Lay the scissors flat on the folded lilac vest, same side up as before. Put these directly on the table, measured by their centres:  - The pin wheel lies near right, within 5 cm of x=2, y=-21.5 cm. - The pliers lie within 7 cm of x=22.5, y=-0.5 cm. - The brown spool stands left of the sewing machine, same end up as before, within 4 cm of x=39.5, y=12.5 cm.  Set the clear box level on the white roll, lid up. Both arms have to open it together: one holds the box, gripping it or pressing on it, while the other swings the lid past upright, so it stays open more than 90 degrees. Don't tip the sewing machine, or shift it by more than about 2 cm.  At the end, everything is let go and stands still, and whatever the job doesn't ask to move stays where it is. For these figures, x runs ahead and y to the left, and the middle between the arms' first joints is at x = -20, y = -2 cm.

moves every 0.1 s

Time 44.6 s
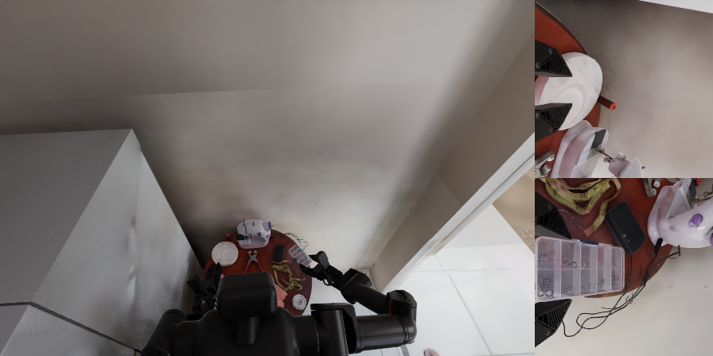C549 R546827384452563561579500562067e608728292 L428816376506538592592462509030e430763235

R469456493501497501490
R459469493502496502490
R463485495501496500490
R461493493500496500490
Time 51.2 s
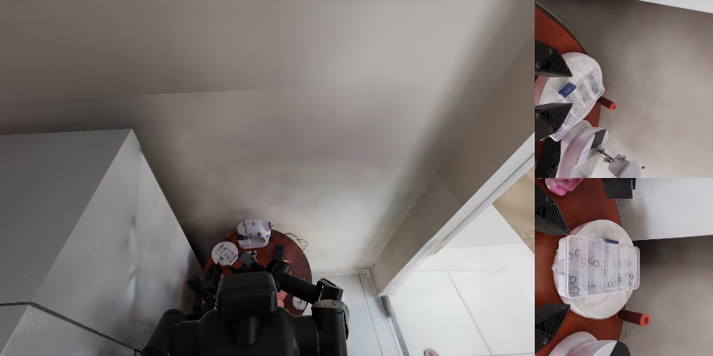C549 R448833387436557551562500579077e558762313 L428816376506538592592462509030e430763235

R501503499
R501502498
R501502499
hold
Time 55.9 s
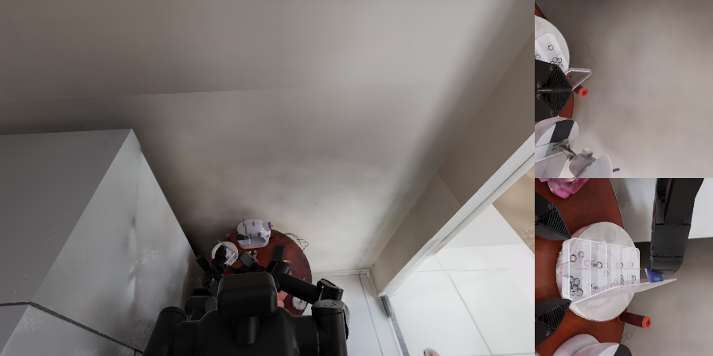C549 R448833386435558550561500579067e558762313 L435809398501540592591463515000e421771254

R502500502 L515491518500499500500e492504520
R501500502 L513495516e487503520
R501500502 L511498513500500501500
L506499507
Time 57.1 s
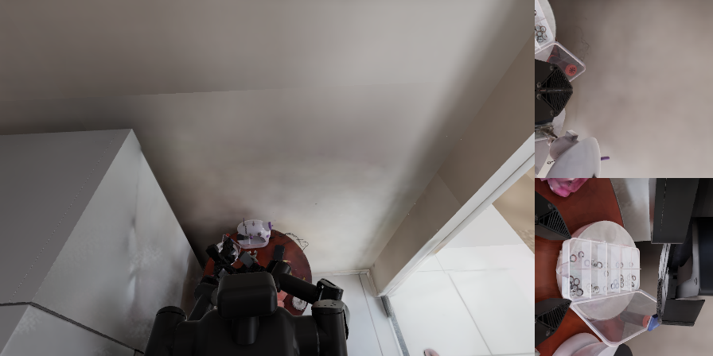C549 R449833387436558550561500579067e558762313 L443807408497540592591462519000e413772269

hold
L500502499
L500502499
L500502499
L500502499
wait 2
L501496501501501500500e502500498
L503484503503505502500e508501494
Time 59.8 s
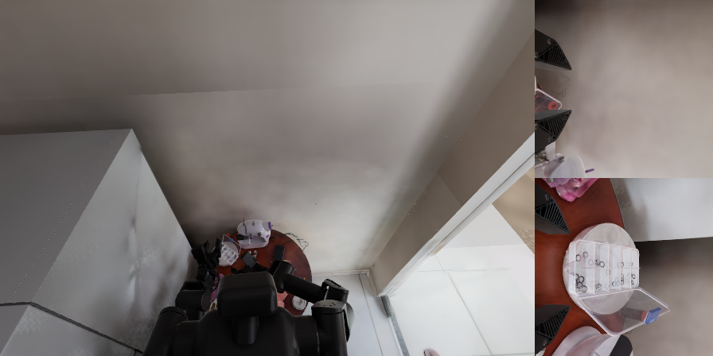C549 R453829384436558550561500579079e564761311 L426788395490541591597482519050e429771253

R528462477 L505470480500488499513
R516472485 L505480489501493499505e500498494
R505490493 L505494497e496499498
R500501496
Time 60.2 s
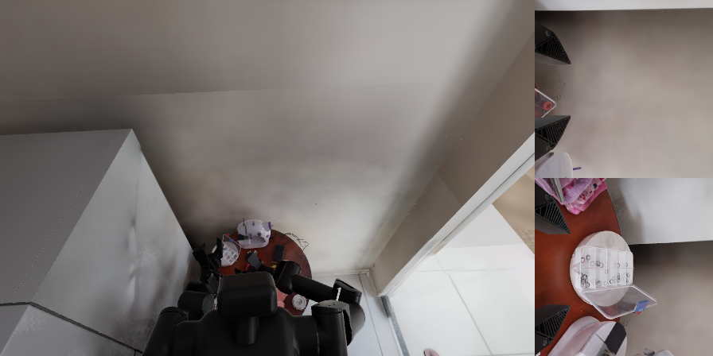C549 R459820379435558550561499579079e573758309 L427781391483540590595481526059e430770251

R500501497 L501502499
R500501498 L501502499
R500501498
R500501498
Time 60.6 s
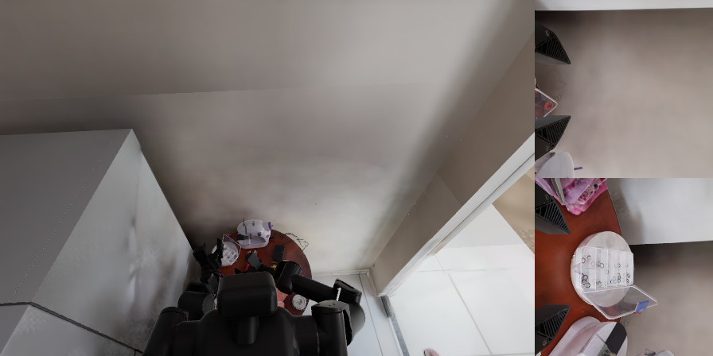C549 R459821379435558550561500579079e574757309 L427782391483541590595481526059e430770251

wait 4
R500489500
R500478501
R501463505
R502454506
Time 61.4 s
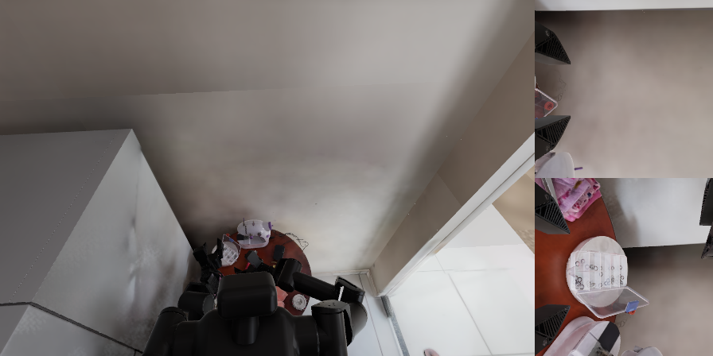C549 R459812378436559549561501579079e576756310 L427782391483541590595481526059e430770251

R501468506
R500486506
R501499502
hold
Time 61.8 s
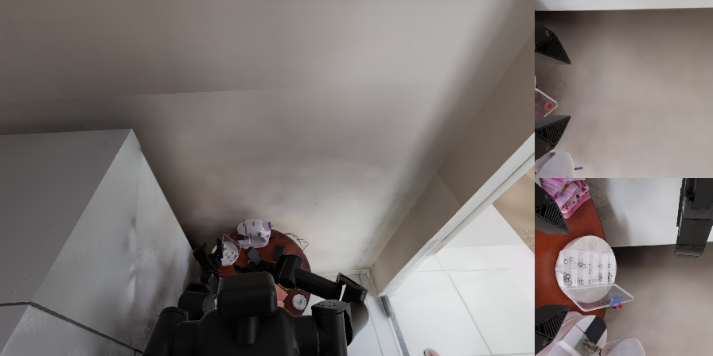C549 R459807379435558549561500579079e577754311 L427782391483541590595481526059e430770251

hold
hold
hold
hold
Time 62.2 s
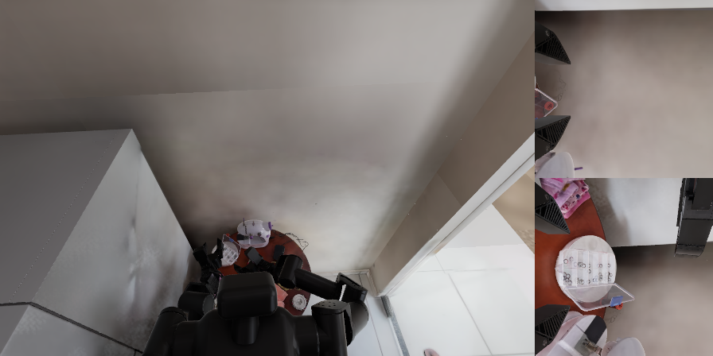C549 R459806379435558550561500579079e577754311 L427782391483541590595481526059e430770251

hold
hold
hold
hold
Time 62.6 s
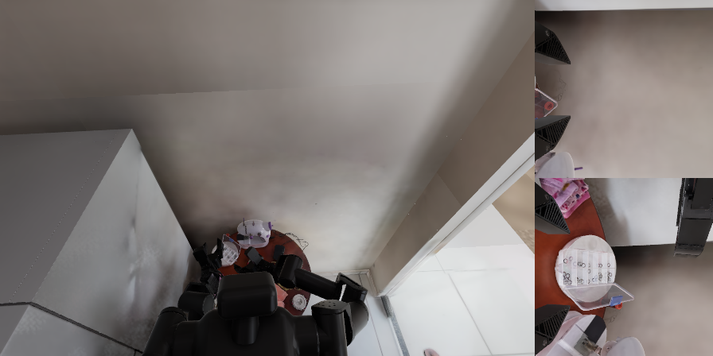C549 R460806379435558550561500579079e577754311 L427782391483541590595481526059e430770251

hold
hold
hold
hold
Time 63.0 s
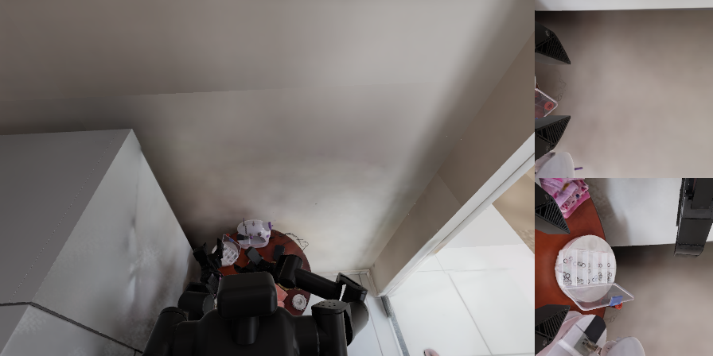C549 R460806379435558550561500579079e577754311 L427782391483541590595481526059e430770251

done
